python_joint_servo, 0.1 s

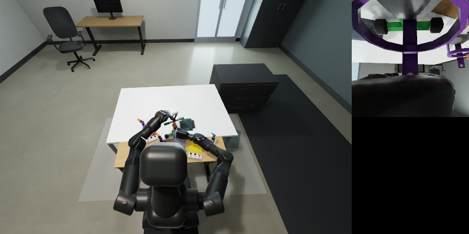R joints -60 -36 65 19 -104 1 -35, 557 -26 159, 75 37 -54, -43 90 3, 53, tips -55 86 167, -60 155 180, -50 91 113, -69 94 108, -86 95 101. L joints -83 18 -41 32 32 10 -49, 605 -12 250, 0 0 -100, 81 -59 0, 0, tips -4 125 149, -3 152 157, 16 107 102, 27 112 103, 43 113 105. Camera -95 -35 1141, 63 1 -78, 2 -100 0
right.servo_j([-1.052, -0.631, 1.138, 0.327, -1.812, 0.012, -0.612])
right.gripper.move(0.053)
right.move_thumb(-0.055, 0.086, 0.167)
right.move_index(-0.060, 0.155, 0.180)
right.move_middle(-0.050, 0.091, 0.113)
right.move_ring(-0.069, 0.094, 0.108)
right.move_little(-0.086, 0.095, 0.101)
left.servo_j([-1.454, 0.322, -0.722, 0.555, 0.562, 0.181, -0.858])
left.gripper.move(0.000)
left.move_thumb(-0.004, 0.125, 0.149)
left.move_index(-0.003, 0.152, 0.157)
left.move_middle(0.016, 0.107, 0.102)
left.move_ring(0.027, 0.112, 0.103)
left.move_little(0.043, 0.113, 0.105)

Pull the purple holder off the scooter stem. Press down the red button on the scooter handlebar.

right.servo_j([-1.054, -0.625, 1.139, 0.336, -1.813, 0.013, -0.615])
right.gripper.move(0.013)
right.move_thumb(-0.054, 0.094, 0.165)
right.move_index(-0.058, 0.134, 0.178)
left.servo_j([-1.453, 0.321, -0.723, 0.561, 0.559, 0.178, -0.859])
